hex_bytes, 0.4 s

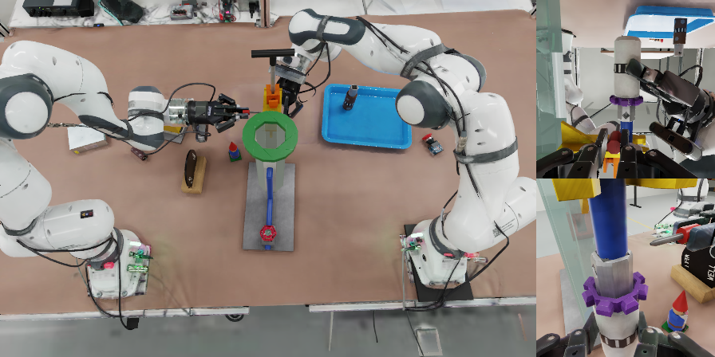R 3 954 579, -39 47 -80, -90 0 44, 40. L -88 877 568, 100 -1 -3, 3 2 100, 14. Camera 1120, -2 93 37, 100 2 0

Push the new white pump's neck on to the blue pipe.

8008058027F77FF7FCFF680080186A7F57FD803FF0
